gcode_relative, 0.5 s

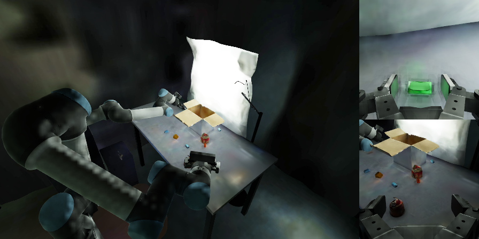R 575 -433 292, 68 61 -41, 67 -74 0, 85. L 1052 332 26, 69 -14 -71, -20 -98 0, 56. Camera 176 -805 873, 49 67 -57, 81 -59 0

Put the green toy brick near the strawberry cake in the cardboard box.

T1 G91 G1 X0.0 Y0.0 Z0.0 A0.0 B0.0 C0.0 S85.0
T2 G91 G1 X-0.2 Y-0.5 Z0.2 A0.0 B-0.1 C0.1 S14.6
